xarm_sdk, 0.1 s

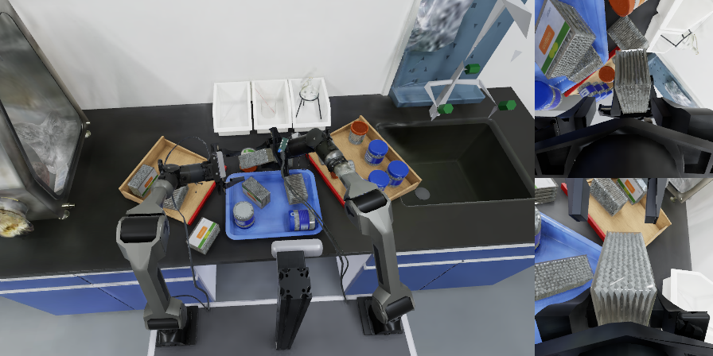R 487 25 164, 24 75 -62, 80 21 56, 46. L 436 108 187, 38 -86 -35, 79 11 60, 69. Camera -174 33 1032, 55 -2 -83, -5 -100 -1
right.set_servo_cartesian([486.9, 25.2, 164.0, 137.8, -33.2, 131.4])
right.set_gripper_position(458)
left.set_servo_cartesian([435.8, 108.3, 186.7, 120.2, 45.9, 46.6])
left.set_gripper_position(687)

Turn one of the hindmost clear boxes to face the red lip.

right.set_servo_cartesian([486.9, 25.2, 164.1, 137.8, -33.2, 131.4])
right.set_gripper_position(283)
left.set_servo_cartesian([445.3, 110.6, 191.1, 118.0, 49.8, 47.9])
left.set_gripper_position(692)
